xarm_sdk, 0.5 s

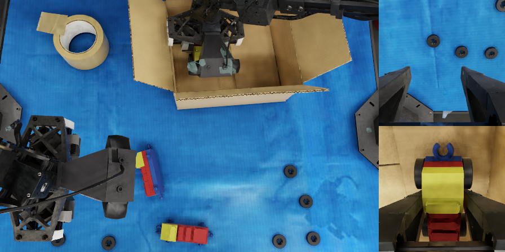R 181 -18 48, 0 11 -99, -9 99 11, 31. L -118 184 210, 0 0 -100, -100 0 0, 42. Camera -135 11 681, 21 -2 -98, 1 -100 2
right.set_servo_cartesian([180.9, -17.7, 47.5, 173.9, 0.4, -175.1])
right.set_gripper_position(463)
left.set_servo_cartesian([-118.2, 184.4, 210.5, 179.8, 0.2, -90.2])
left.set_gripper_position(640)

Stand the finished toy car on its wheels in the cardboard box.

right.set_servo_cartesian([174.3, -20.4, 33.6, 175.0, -0.5, -174.1])
right.set_gripper_position(307)
left.set_servo_cartesian([-118.1, 184.4, 210.6, 179.8, 0.3, -90.2])
left.set_gripper_position(654)
